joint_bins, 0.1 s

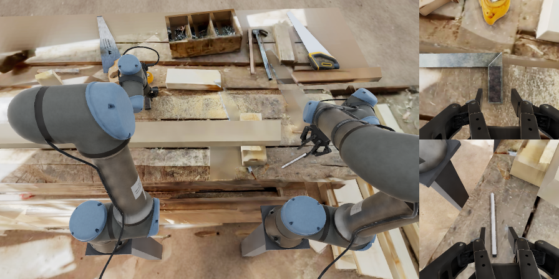R joints -105 -92 -131 -69 112 -138, 285 -437 56, -23 44 -87, 88 47 0, 37. L joints -86 -107 -119 -28 91 -5, 570 239 53, 26 4 -97, 15 -99 0, 45. Camera -159 -24 989, 48 -2 -88, -3 -100 1

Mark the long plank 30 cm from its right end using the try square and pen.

128 128 127 129 128 128 106 128 128 128 128 128 128 131
